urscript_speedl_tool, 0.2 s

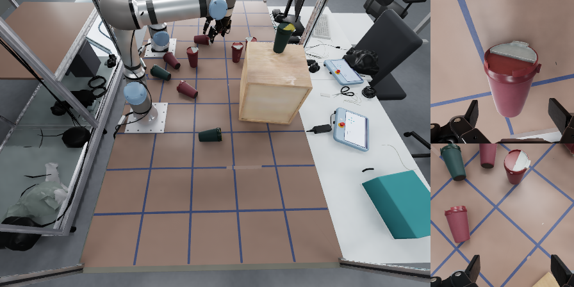R 18 643 1058, -21 96 21, 72 0 70, 89. L -71 878 1559, -30 95 8, -23 0 -97, 88. Camera 993, 1 87 48, 100 -1 0

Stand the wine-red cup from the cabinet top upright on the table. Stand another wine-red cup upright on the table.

speedl(in_tool([-0.003, 0.000, 0.002, 0.00, 0.00, 0.00]), a=5) # right
rq_move(0) # right
speedl(in_tool([0.007, 0.003, 0.100, 0.00, 0.00, 0.00]), a=5) # left
rq_move(0) # left
